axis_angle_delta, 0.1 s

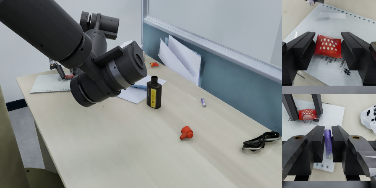R 360 128 55, 14 66 -74, 98 -20 0, 10. L 330 201 27, 6 -78 -62, -100 -8 0, 37. Camera 64 -815 511, 44 75 -50, 86 -51 0

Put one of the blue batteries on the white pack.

right position: -1.7 0.5 -1.7; rotation: 0.37 -0.25 0.89 1.2; gripper: 0.0
left position: 0.1 -0.1 0.0; gripper: 5.3
